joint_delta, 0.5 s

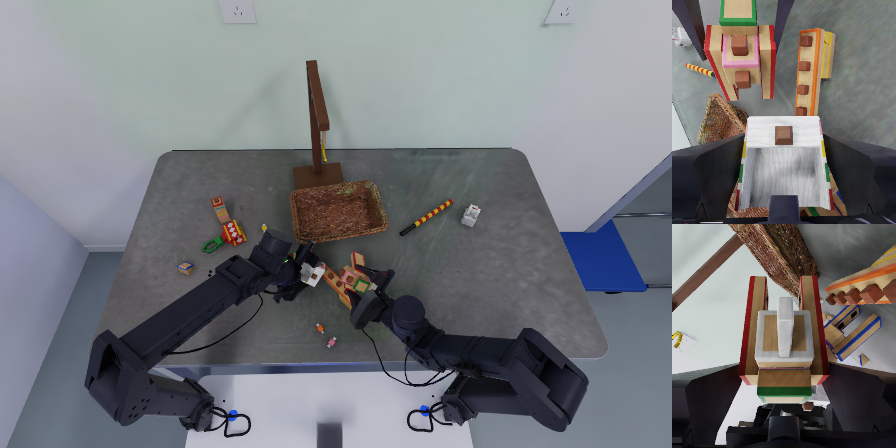R joints 42 78 15 53 5 -51, 279 -67 152, 77 62 -15, -50 45 -74, 63. L joints -37 82 62 -28 14 -83, 295 33 159, 35 -57 -75, -53 53 -65, 57. Camera -92 -8 955, 56 -2 -83, -3 -100 1

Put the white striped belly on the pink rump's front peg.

R500499499505493506459 L459518511563471450459
